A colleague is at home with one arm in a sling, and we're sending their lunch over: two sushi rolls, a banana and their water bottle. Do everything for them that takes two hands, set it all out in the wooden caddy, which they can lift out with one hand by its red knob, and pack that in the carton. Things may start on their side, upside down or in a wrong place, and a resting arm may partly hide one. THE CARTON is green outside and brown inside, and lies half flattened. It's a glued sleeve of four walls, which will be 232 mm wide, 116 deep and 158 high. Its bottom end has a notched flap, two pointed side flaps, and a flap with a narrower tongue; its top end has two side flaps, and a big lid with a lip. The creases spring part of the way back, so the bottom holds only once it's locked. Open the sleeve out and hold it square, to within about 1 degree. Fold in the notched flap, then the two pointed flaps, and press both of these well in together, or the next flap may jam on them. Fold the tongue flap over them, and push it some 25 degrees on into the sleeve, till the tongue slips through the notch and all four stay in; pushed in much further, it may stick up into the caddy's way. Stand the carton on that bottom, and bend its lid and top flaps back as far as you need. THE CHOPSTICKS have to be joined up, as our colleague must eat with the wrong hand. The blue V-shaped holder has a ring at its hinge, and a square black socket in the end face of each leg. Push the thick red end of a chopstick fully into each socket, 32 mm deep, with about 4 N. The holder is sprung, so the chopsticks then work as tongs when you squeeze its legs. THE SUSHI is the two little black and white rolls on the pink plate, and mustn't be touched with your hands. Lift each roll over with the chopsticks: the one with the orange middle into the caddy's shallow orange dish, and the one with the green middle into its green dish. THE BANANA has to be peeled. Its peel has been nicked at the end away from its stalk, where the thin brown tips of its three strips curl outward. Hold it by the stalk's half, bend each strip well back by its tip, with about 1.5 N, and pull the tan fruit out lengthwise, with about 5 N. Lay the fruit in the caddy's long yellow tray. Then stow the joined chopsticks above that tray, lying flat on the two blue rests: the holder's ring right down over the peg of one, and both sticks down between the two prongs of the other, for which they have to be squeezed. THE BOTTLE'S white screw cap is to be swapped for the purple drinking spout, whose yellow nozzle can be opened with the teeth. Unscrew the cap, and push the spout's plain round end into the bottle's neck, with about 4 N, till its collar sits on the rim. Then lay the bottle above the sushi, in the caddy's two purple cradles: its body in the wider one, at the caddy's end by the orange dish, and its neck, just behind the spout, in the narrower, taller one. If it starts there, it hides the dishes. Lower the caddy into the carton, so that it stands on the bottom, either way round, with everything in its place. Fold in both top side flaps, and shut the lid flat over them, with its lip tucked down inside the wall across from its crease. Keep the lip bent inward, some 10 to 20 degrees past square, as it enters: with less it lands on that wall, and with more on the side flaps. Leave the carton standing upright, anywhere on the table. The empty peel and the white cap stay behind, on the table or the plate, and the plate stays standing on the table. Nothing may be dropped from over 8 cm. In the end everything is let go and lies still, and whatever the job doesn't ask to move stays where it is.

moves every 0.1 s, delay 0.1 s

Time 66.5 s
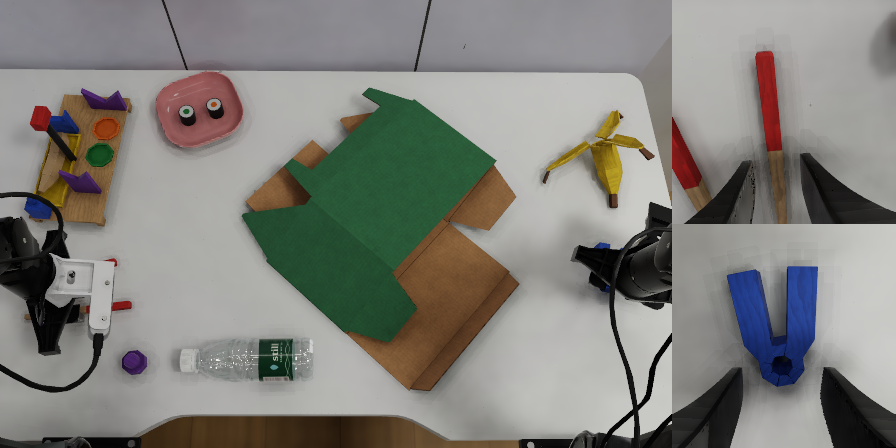C567 R603706315511599513591495459049 L411711305497600497513497401030

R500512500 L500511499
R500512499 L500511499
R500509499 L500508499
R500506498 L500505499
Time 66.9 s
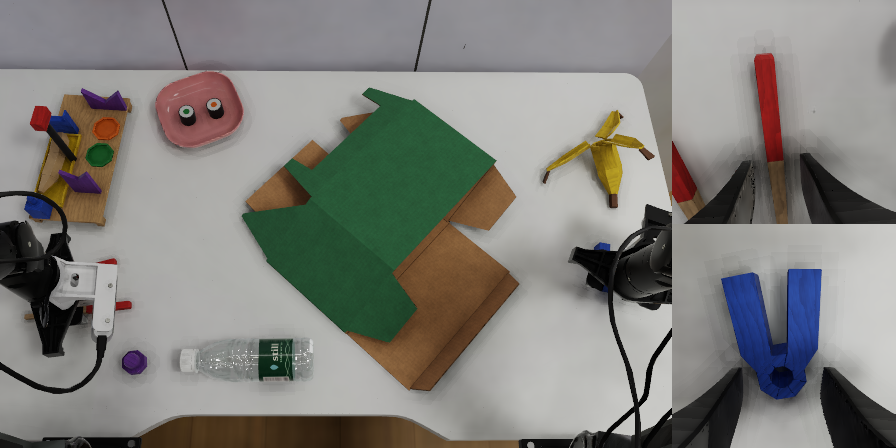C567 R603708315511599513591495459049 L412713305497600496513497401030

R500504498 L500503499
R499504498499500500460 L500502498501499500470
R499504498499500500460 L500502498500499500470
R499503498499500501467 L500501499500499500485
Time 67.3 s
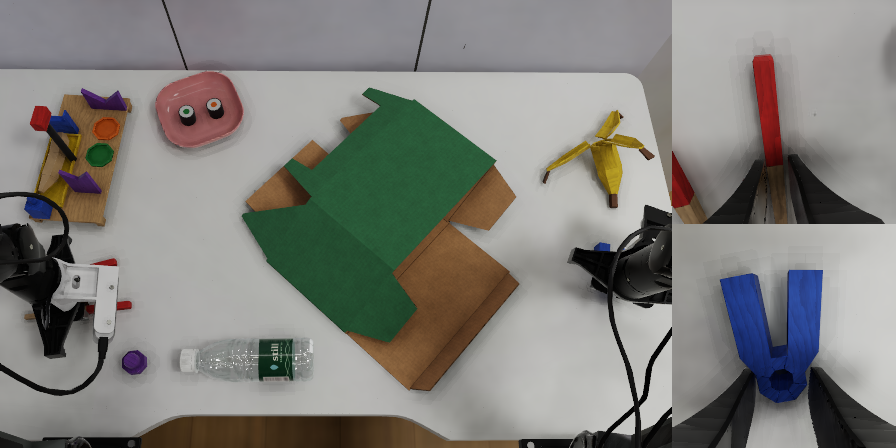C567 R603709315511598513591495460027 L412714305497600497513497401009

R499503498499500501474 L499501500500500500492
R499503498499500501474 L499501500500500500492
R499503498498501501474 L499501500500500500492
R499504498 L500501500
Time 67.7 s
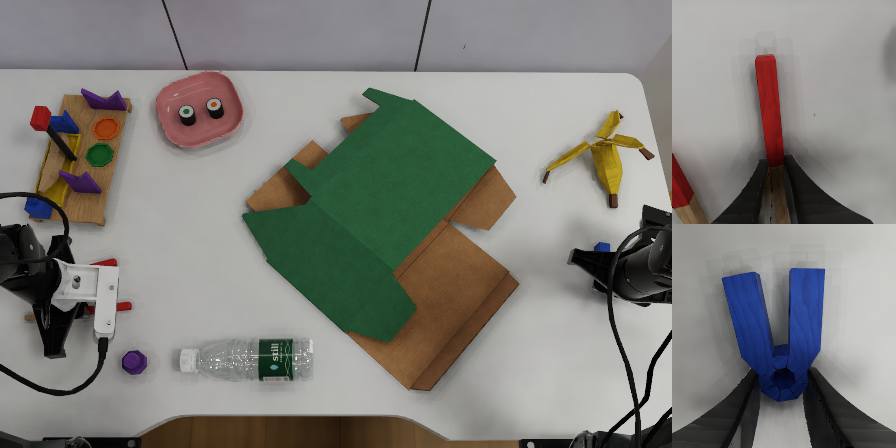C567 R603708315512598513592495461027 L412714305497600497513497401009

R499503498 L500501499
R499503498
R499503498 L499500500
R499503498
R499503498
R499503498
R499503498
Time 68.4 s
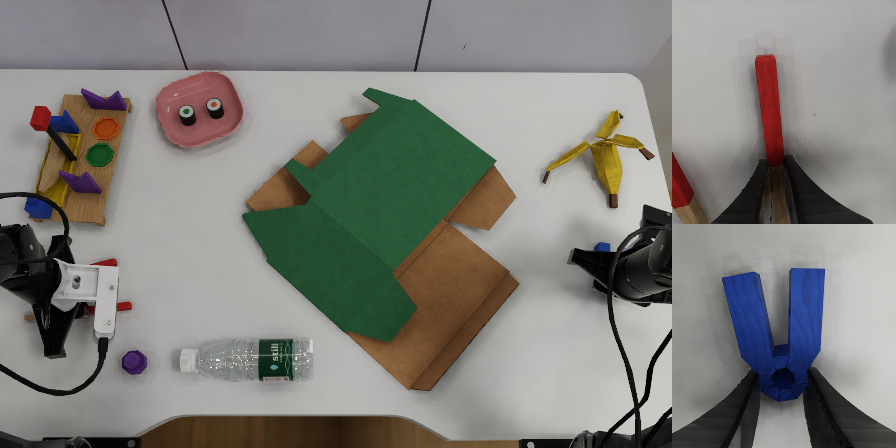C567 R603708315511598513592495460027 L412714305497600497513497401009

R500503498
R500503498
R499492498 L500490500
R499482498 L500480500
R489473497500497501490 L503473498505501502492
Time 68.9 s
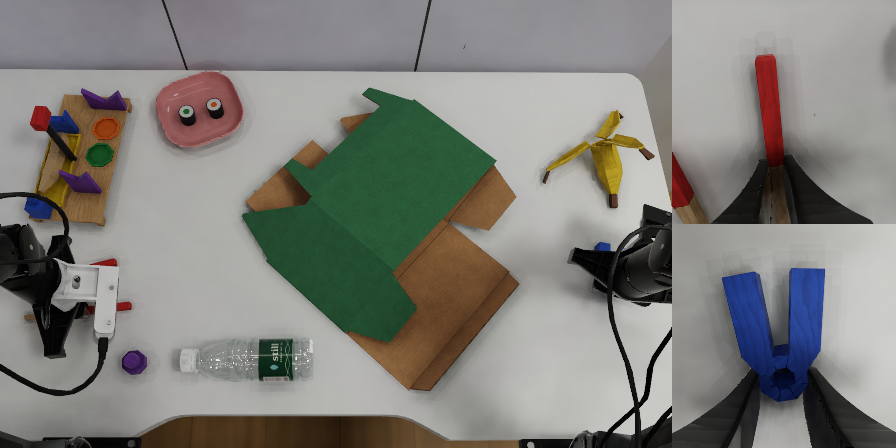C567 R603708315511599512592495460027 L412713305497600497513497401009

R480467498502495502490 L506469496509503504492
R469471498502492503490 L509478493511504505492
R462478496502491504490 L511487490512505506492
R458483493501490505490 L510493491513505506492
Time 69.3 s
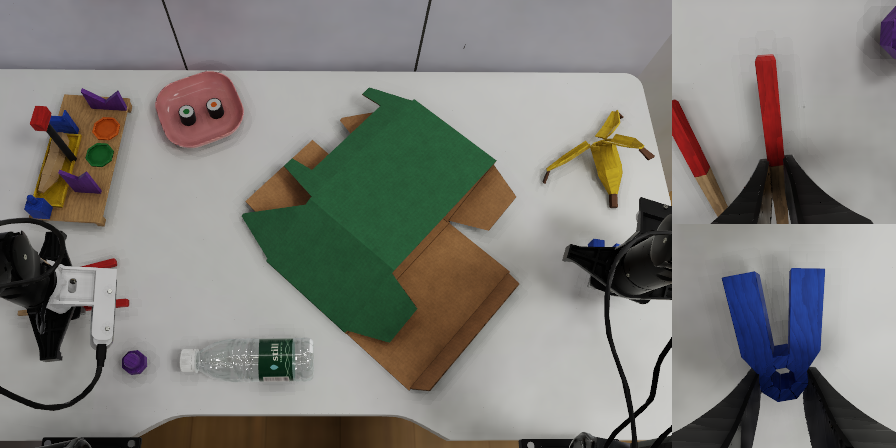C567 R595699314507599512594497466027 L414706302494600506511507401009

R470489493501493504490 L506494498511504505492
R469489493501493504490 L507494501512504504492
R466488493501491504490 L508494501514505503492
R459486492501490505490 L510494500516506503492
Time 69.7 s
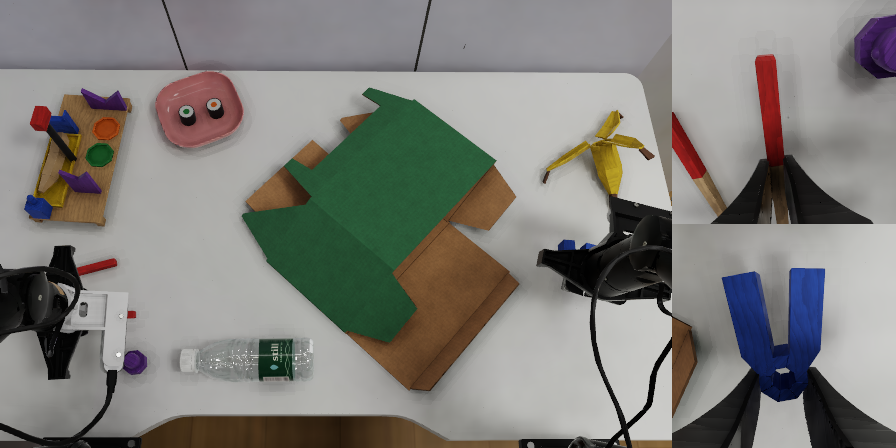C567 R584696312502599512597501475027 L417706300490598518506519402009

R470489494501493504490 L507494501512505502492
R469489494501494504490 L508493504512505501492
R466488493501493504490 L510493505514506500492
R459486492501491505490 L513492505516507500492
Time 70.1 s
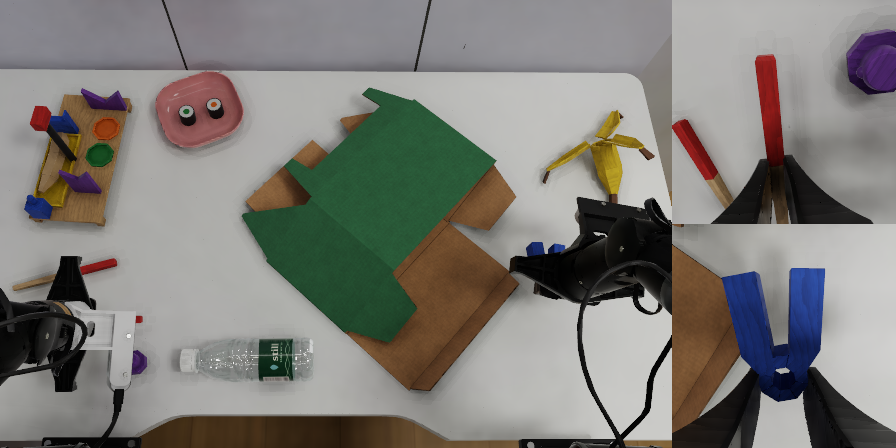C567 R573693310496599512599505485027 L419705300490595530501531405009

R470489494501494504490 L509493505512505500492
R470488494501494504490 L511492507512506499492
R466486495502493505490 L513491508514507498492
R459484495502491506490 L516489509516508497492
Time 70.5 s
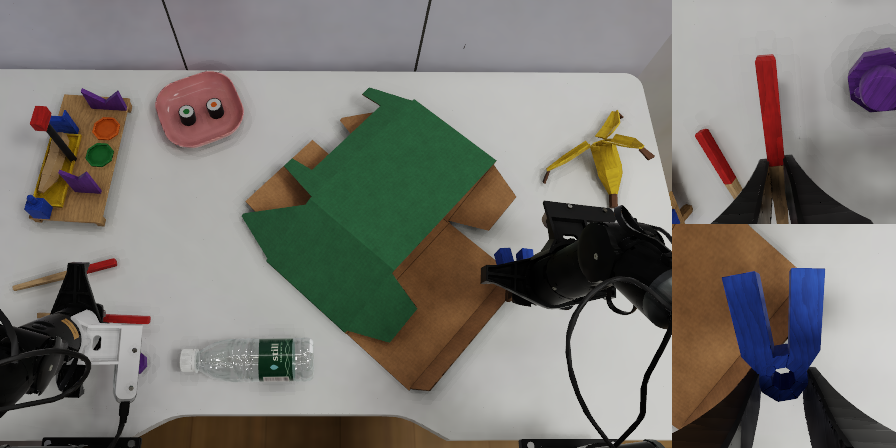C567 R563691307492599510599509494027 L422705300493590542496542409009

R469486498502494505490 L512491508512506498492
R469486497502494505490 L513489509512507498492
R465485497502493505490 L516487511513508497492
R458483495502491506490 L519485512514510496492
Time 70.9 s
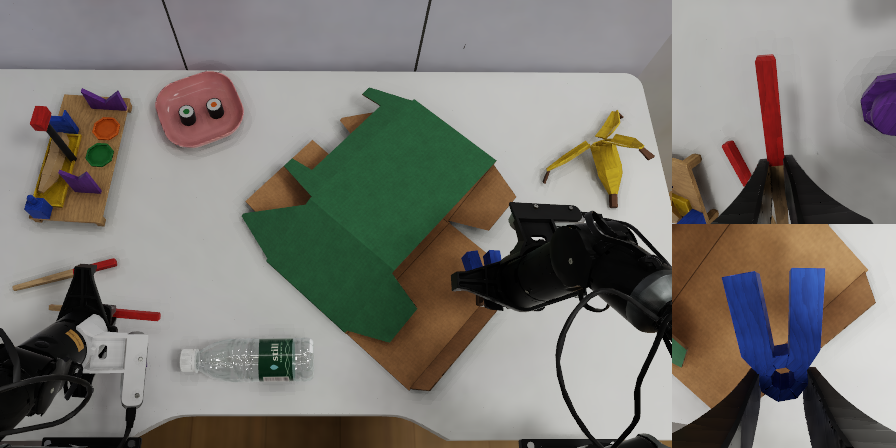C567 R554688306487599509599513501027 L426703302498586551493551414009

R469486497502493505490 L515488510511508497492
R469487496502493505490 L516486510511508497492
R465486495502492505490 L519484511512509496492
R458485494501491506490 L523482513513511495492
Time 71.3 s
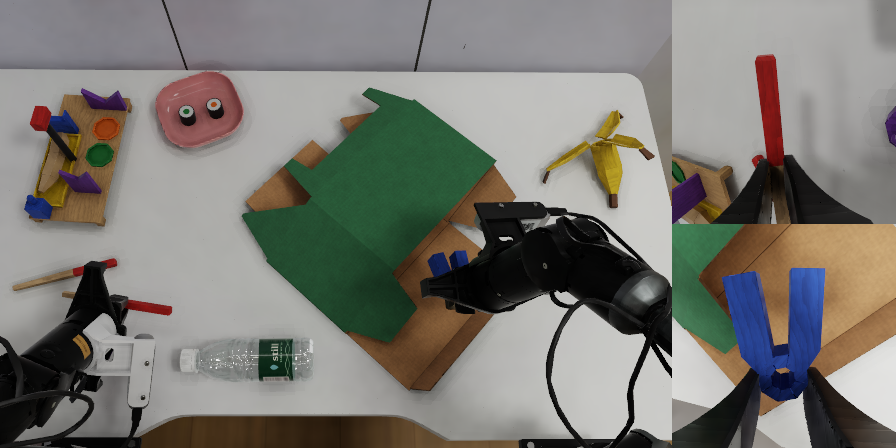C567 R541684304481598508598518512027 L431700305506579561487561422009

R469488496501494505490 L518485511510509495492
R469488496501494505490 L520483511510509495492
R465487495500493505490 L522482511509510495492
R458485494500491506490 L524480513510511495492
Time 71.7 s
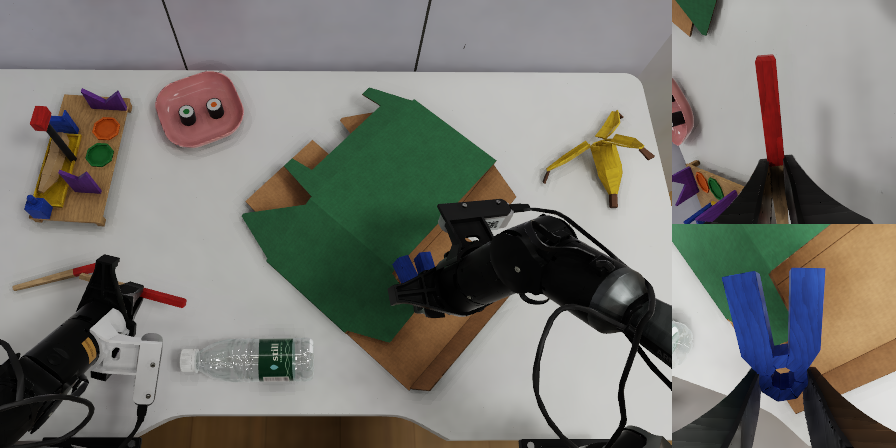C567 R530682303476597506596522520027 L437697308515573567483569429009

R468488495501493505490 L519483512509509496492
R468488495501493505490 L521481514509510496492
R465488494501492505490 L523479515510511495492
R458485494501491506490 L526477517510513495492
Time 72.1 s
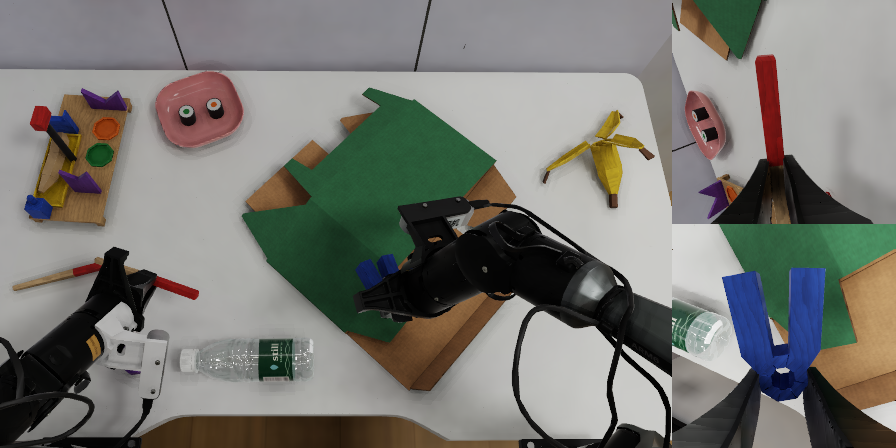C567 R519679301472596504592526528027 L442692312525566571479575438009

R468488495500493505490 L521481513508511496492
R468487495500493505490 L520481513507511496492
R465486494500492505490 L521481513507512496492
R458484492501490506490 L525478515508513496492
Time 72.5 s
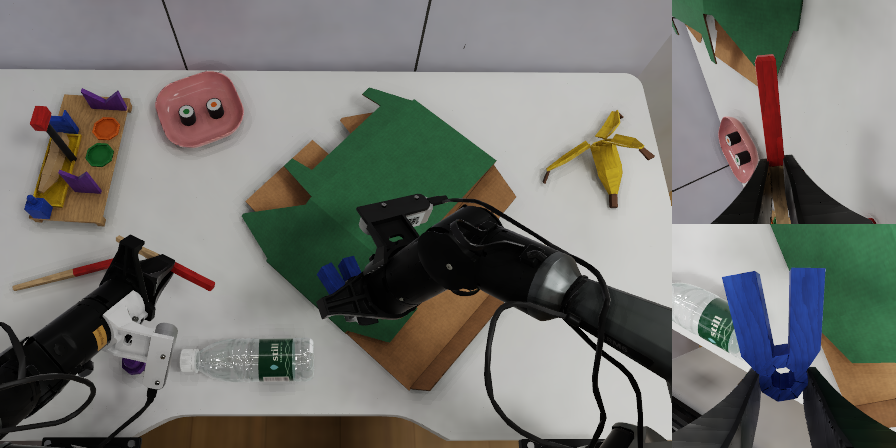C567 R508676300468595501588530536027 L449688315537560571474580446009

R469487494501493505490 L519482512507510496492
R469487494501492505490 L519483512507510496492
R465486493500491506490 L521482512507512497492
R461485493501490506490 L522481513507514497492
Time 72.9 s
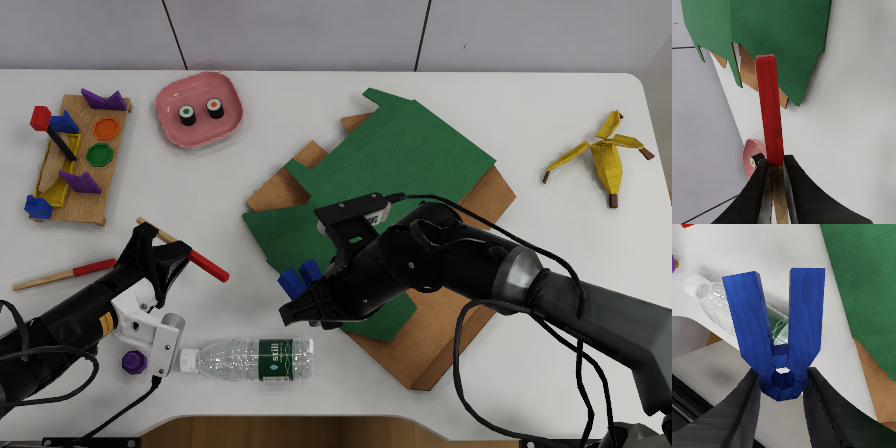C567 R499674298464593498585533542027 L454685318545556569472583452009

R468487494501492506490 L518483510506512498492
R482490496501495504490 L518484510506512497492
R492493498501497503490 L518485510506513497492
R497494499 L519485510506513497492
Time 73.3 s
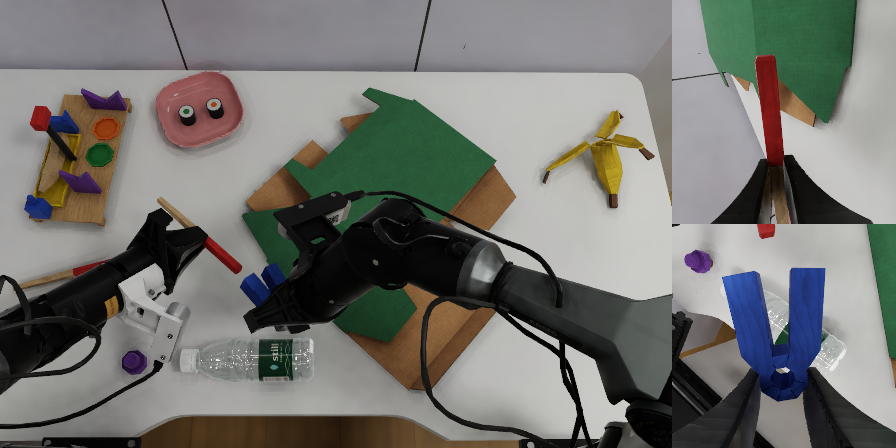C567 R490672297461592495580536548027 L459682322555551566468586460009

R497494500 L516486508505511497492
R497494500 L513488506504510498492
R498494500 L511490505504509498492
R498494500 L511490505504509498492
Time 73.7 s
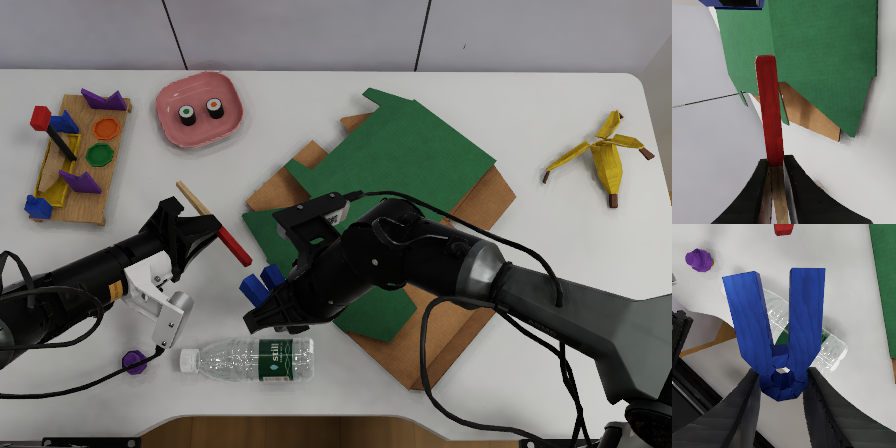C567 R490673297461592495580536548027 L464679324564548560465588468009

R497494500 L511491504503509498492
R497494500 L510490504504509498492
R498494500 L510491504503509498492
R498494500 L508492503503506498492
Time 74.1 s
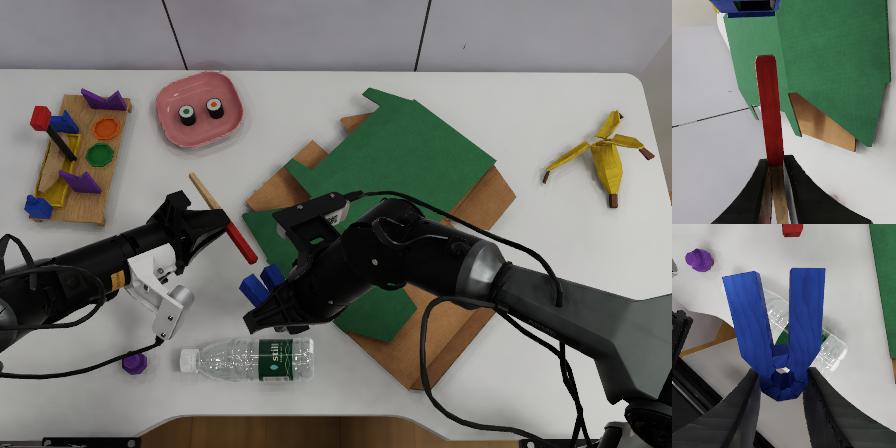C567 R490673297461592495580536548027 L466678325569546556464589472009

R498494500 L505493502502504499492
R497494500 L503494501
R497494500 L502494501
R498494501 L502494501
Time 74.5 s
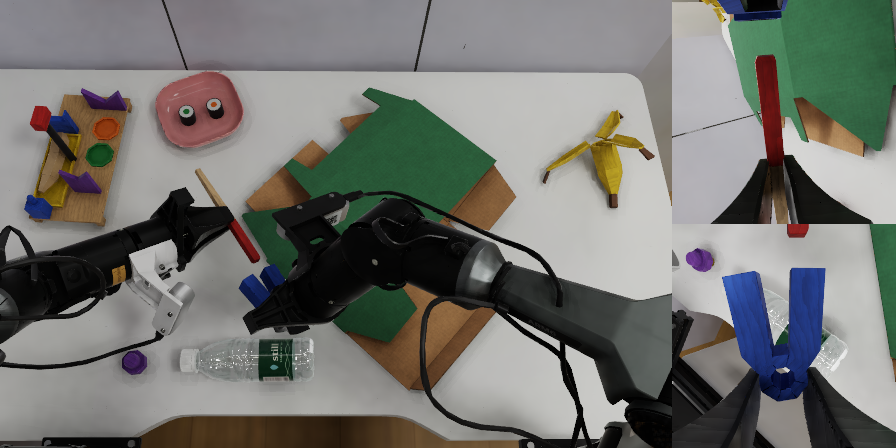C567 R490672297461592495580536548027 L467677326571545554463589474009

R498494501 L502494501
R498494501 L502494501
R498495501 L502495501
R498495501 L502495501
R499495500 L501495501
R499496500 L501495501
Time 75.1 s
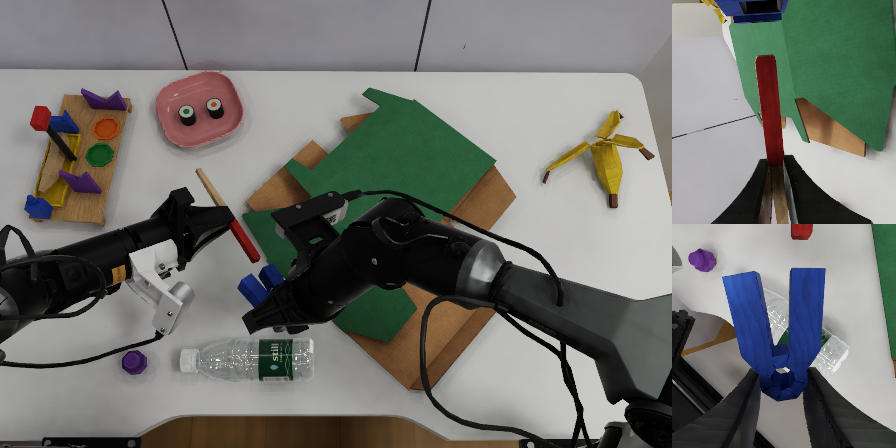C567 R489672297461592495579537549027 L467677326572545554463589475009

R499496500 L501496501
R499496501 L501496501
R499496501 L501496501
R499496500 L501496501
R499496500 L501496501
R499496501 L501496501
R499496501 L501497500
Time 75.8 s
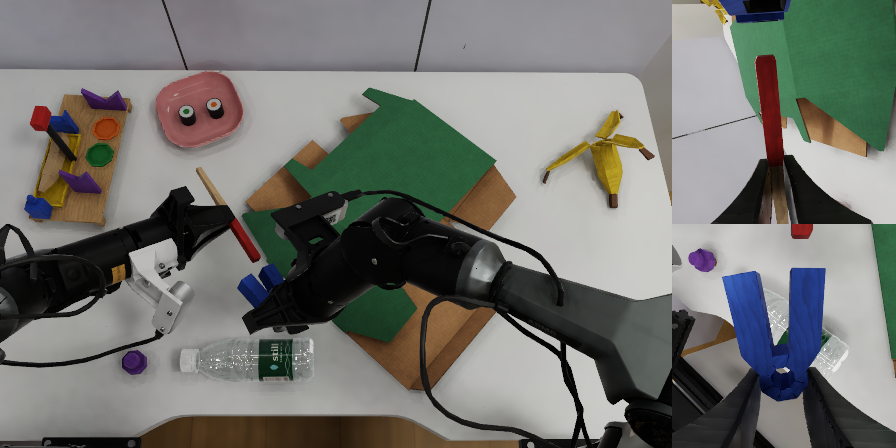C567 R489672297461592495579537549027 L468677326572544554463590475009

R499496500 L501498500
R499496500
R499496501
R499496500
R499496501
R499496501
R499496500
R499496500
R499496500
R499496500
R499496501
R499496501
R499496501
R499496501
R499497501
R500497500
R500497500
R500498500
hold
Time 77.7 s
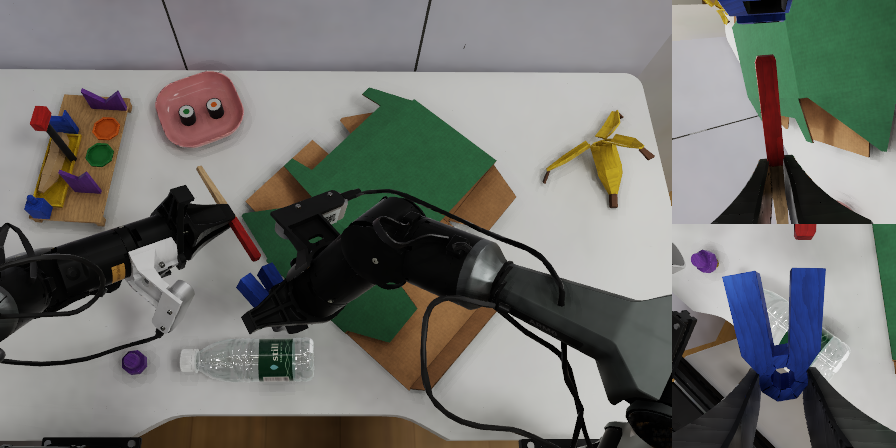C567 R489672297460592495579537549027 L468676326572544554464590475009

hold
L501500498
L503501495
L504502493
L506504491
L504504493
L501504496
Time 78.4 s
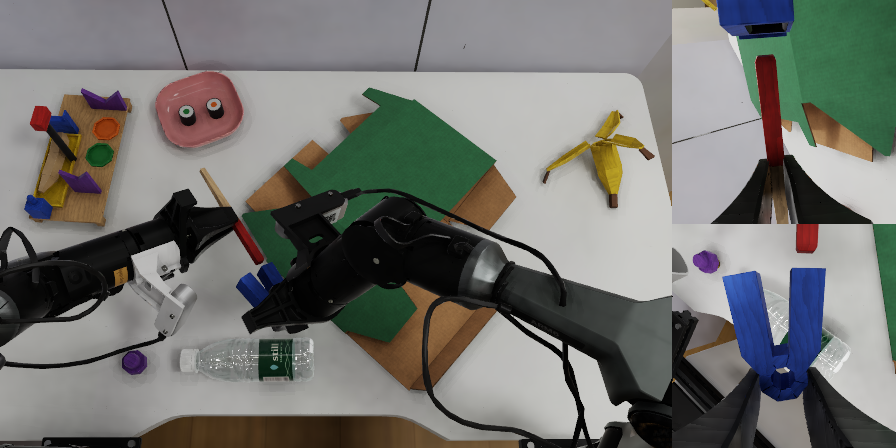C567 R489671297460591495579537549027 L469676324573543553464590477009

L499504498
L499504498
L499505498
L499505498
L499505498
L499505498
L499505497
L499504498
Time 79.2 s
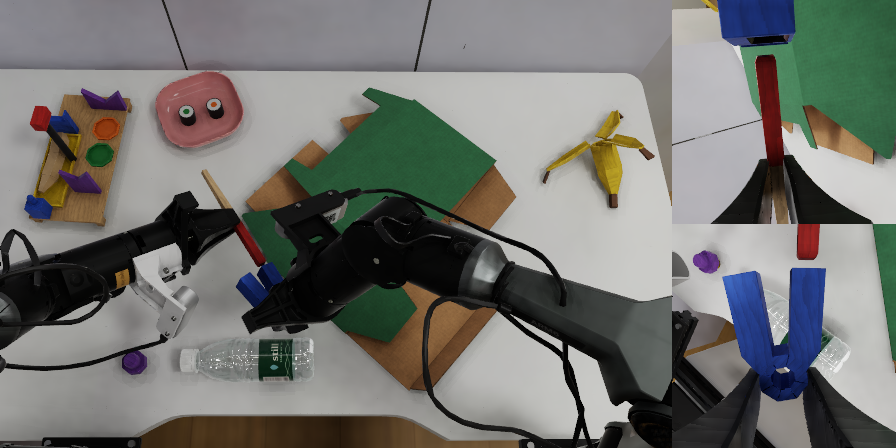C567 R489671297460591495579537549027 L469676324573543553464590476009

L499503499
L499502500
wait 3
L499502500
L500501498
L502501496
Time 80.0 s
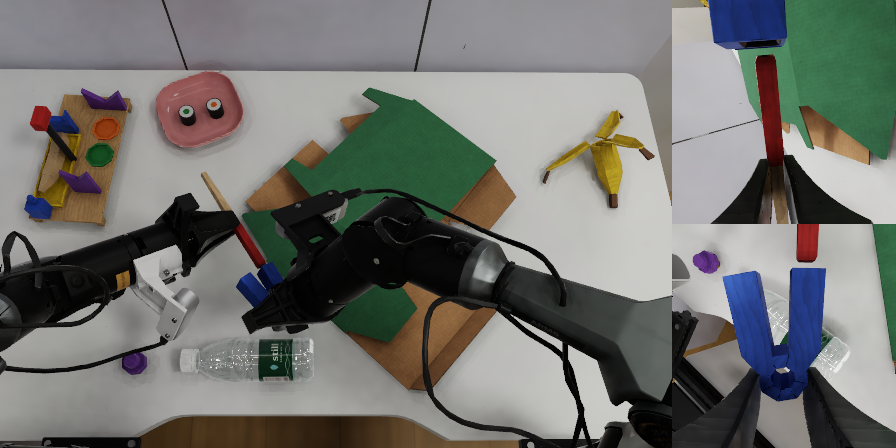C567 R489671297460591495579537549027 L469677324572544554464590476009

L503500496
L503500496499500501492
L503499496
L503499495
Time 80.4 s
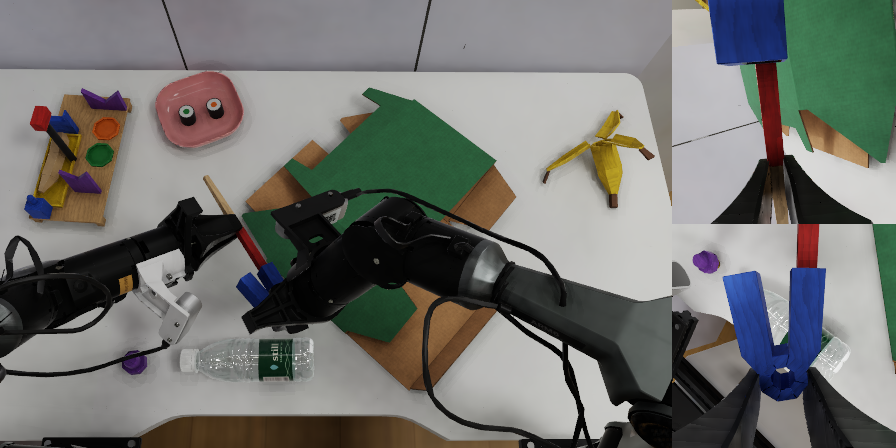C567 R489671297460591495579537549027 L470677323572544554463590476009

L502500496
L501500497
hold
hold
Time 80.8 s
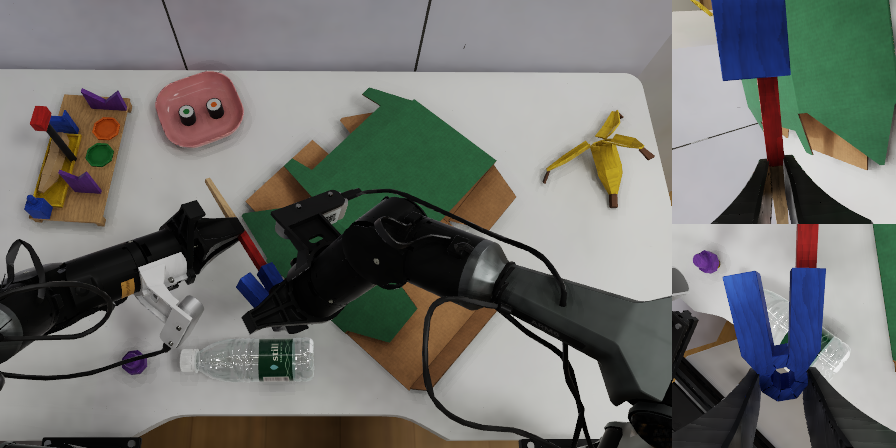C567 R489671297460591495579537549027 L471677322572545553462589476009

hold
R499499502 L503500495
R499499503 L507500491499501499492
R498499504501501500490 L509500488500502499492
R498498505 L510500487500503499492
R498498505501501501490 L509500488
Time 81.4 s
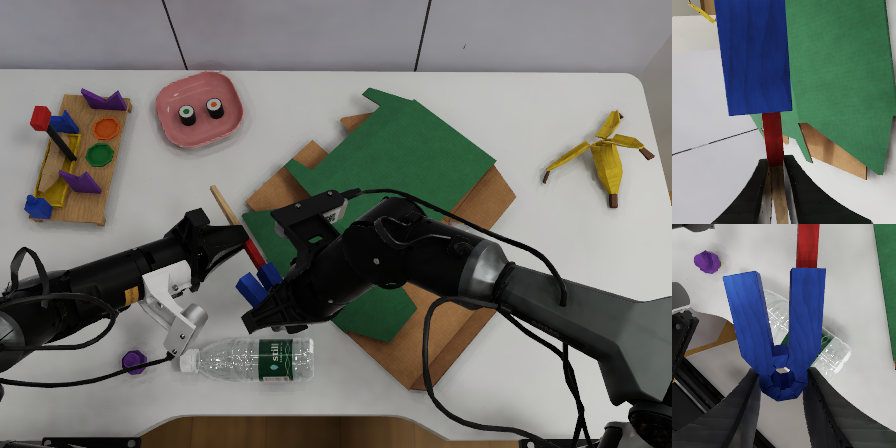C567 R489671297459591495579538549027 L473677319573545552463589475009

R498498506 L508500489
R497498507 L509500489500503500492
R497498506 L508500491500503500492
R496498507 L507500491500503499492
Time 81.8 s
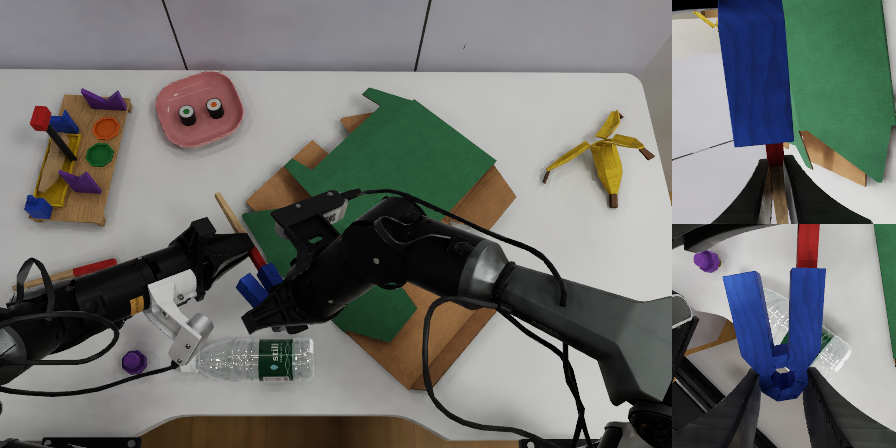C567 R489671297460591495579537549027 L474677316572545552462589476009

R495497508502501502490 L508500490500503499492
R495497508503501502490 L509499488500504499492
R494497509503501502490 L510499487501505499492
R494497509503502503490 L510499488501505499492
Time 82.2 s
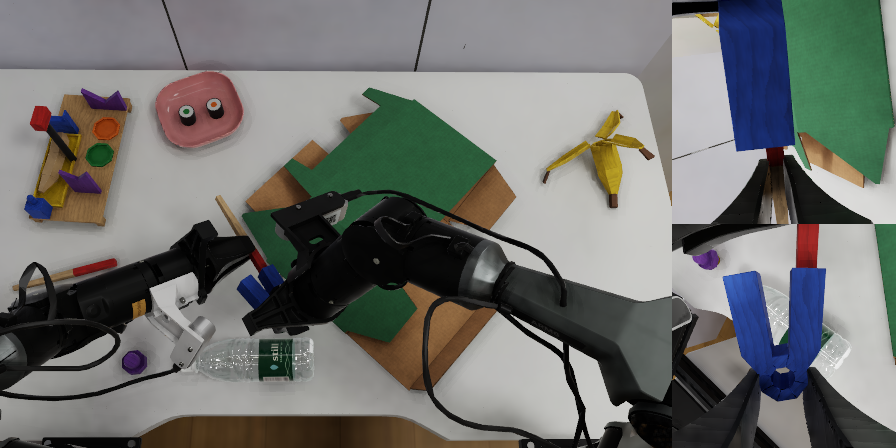C567 R489671296460592494579537549027 L474677315572545553462589475009

R494496510503502503490 L510499489501505499492
R493496511503502503490 L509499490501505499492
R493496511504502503490 L509498490501505498492
R493496511504502503490 L509498490501506498492
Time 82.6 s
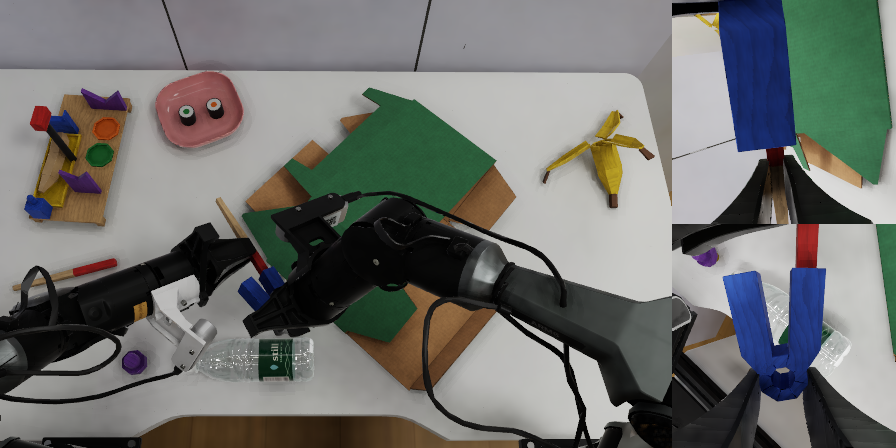C567 R490671296461592494579537549027 L475677315571546553462589475009

R493495511504502503490 L509498490501506498492
R493495512504502503490 L509498491501506498492
R493495512503502503490 L509498490501506498492
R493496512503502503490 L509498490501506498492
R493495511504502503490 L509498490501506498492
R493495511504502503490 L509498490501506498492
R493495511504502503490 L509498490501506498492
R493495512504502503490 L509498491501505498492
R493495512504502503490 L509497492501505499492
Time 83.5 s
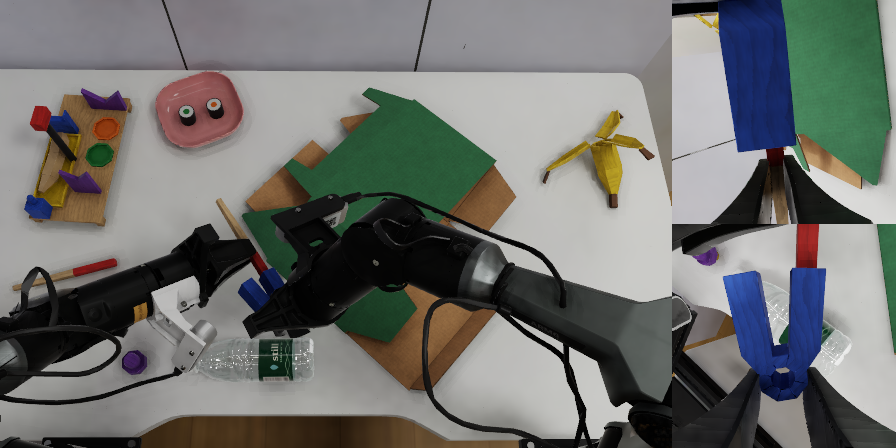C567 R490671295461592493579537549027 L475677315571546553462589475009

R493495512504502503490 L508497492501505499492
R495497508503501502490 L502498500500502499492
R498499503501501501490 L496497508500499499492
R498499504 L496497507500499499514
R498499505 L498498506501500499514
R499499504 L499498505501500499510
R500499503 L499499506
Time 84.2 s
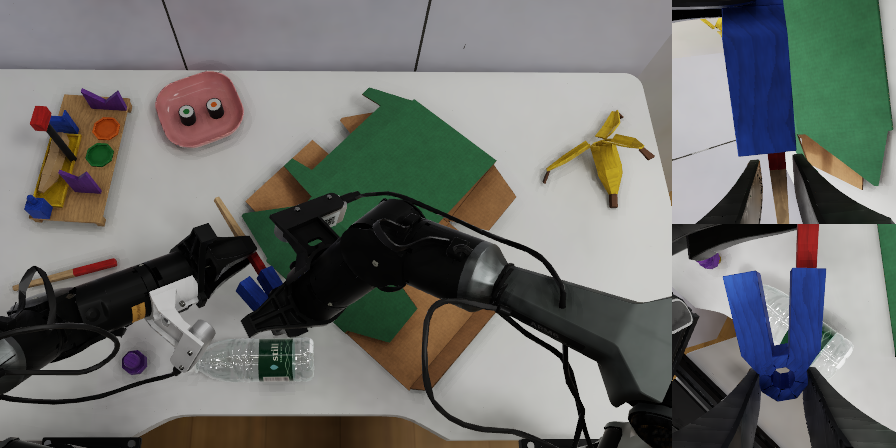C567 R489671296460592494579537549027 L475677315573544553463590475022

R500499503 L498500506
R500500503 L498500506
R499499503 L487494500499497500509
R500499503 L476489494498496499509
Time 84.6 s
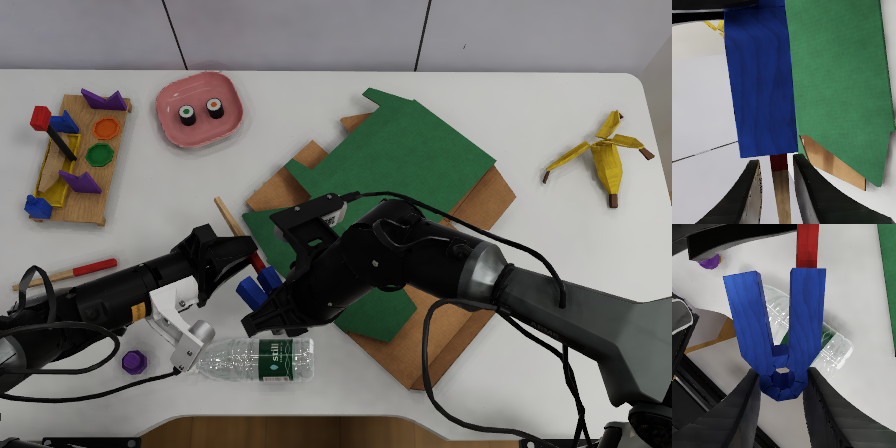C567 R489671296460592494579537549027 L474676315573544553463590475024

R500499503 L474490497494490496500
R500500503 L478496502490486493500
R500500503 L481500509488482491500
R500500503 L481502513487480491500
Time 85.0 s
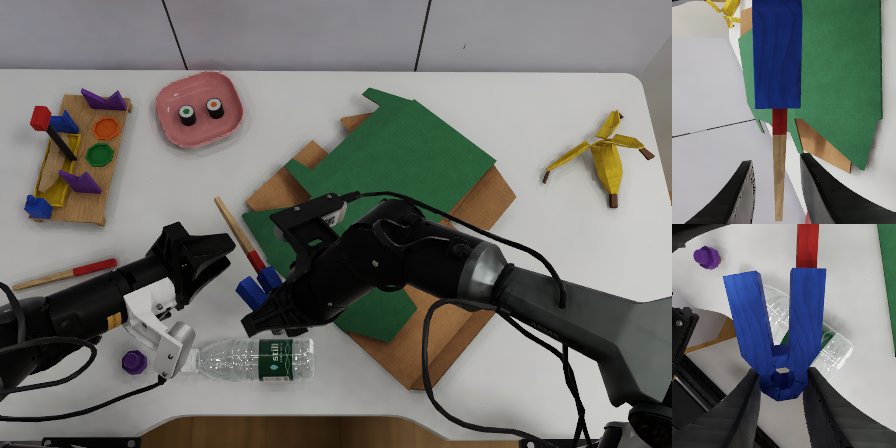C567 R489671296460592494579537549027 L468674313569544557472589465030

R500499503 L479504515487478490500
R500499503 L478504516487477490500
R500500503 L477505515487477489500
R500500502 L476505514487477489500
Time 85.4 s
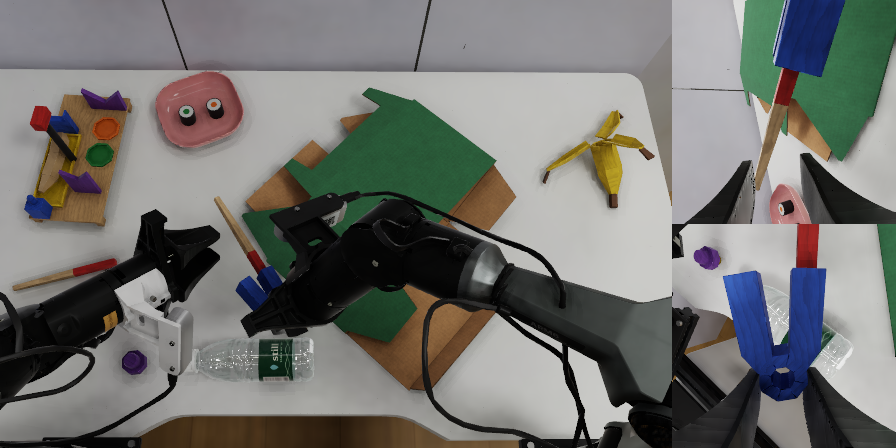C567 R489671296460592494579537549027 L464674316562545564489586450030

R500499503 L476505512487478489500
R500499502 L475506512487478489500
R500500502 L474507511488477489500
R500500503 L474507510488477489500
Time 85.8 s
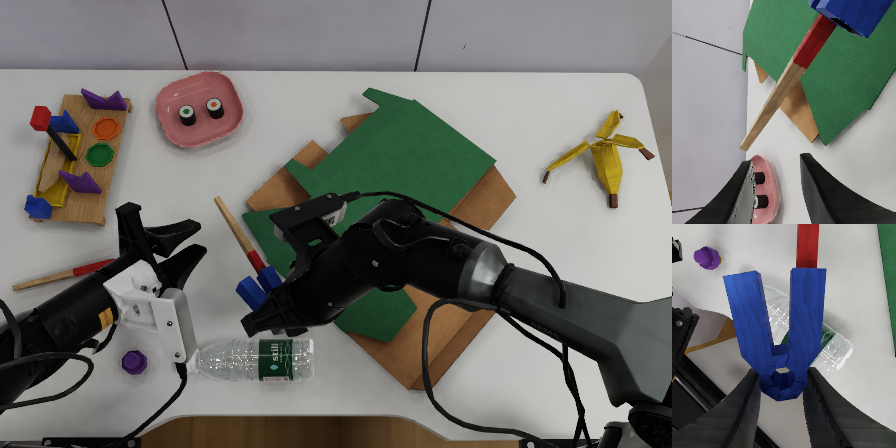C567 R489671296460592494579537549027 L458676319552548571514577438030

R500499503 L474507509488477489500
R500499502 L474507508488477488500
R500500502 L473508506488477488500
R500500503 L473509505488477488500
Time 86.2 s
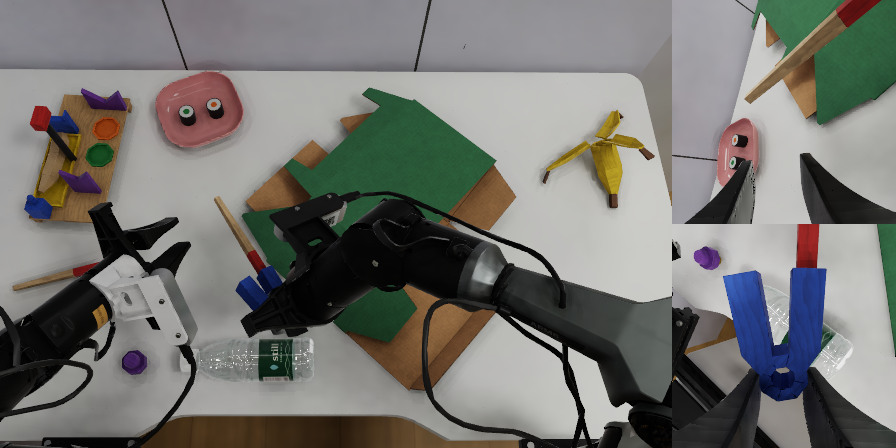C567 R489671296460591494579537549027 L453677321543551575535567435030

R500500502 L473509504489478488500
R500499502 L473510503489477488500
R500500503 L473510502489477487500
R500500503 L473510501489477487500
